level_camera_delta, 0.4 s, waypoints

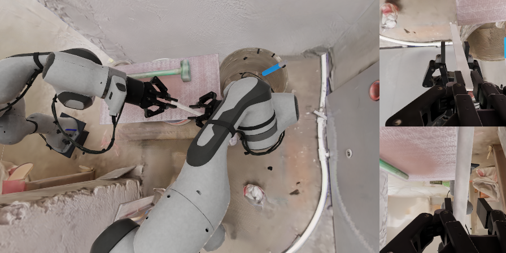R -128 680 168, -87 48 12, -13 0 -99, 39. L -180 596 183, 68 73 -10, 15 0 99, 17. Camera 1149, -20 97 17, 98 20 0

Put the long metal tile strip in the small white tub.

R507499500500502501499 L497495498499500501483
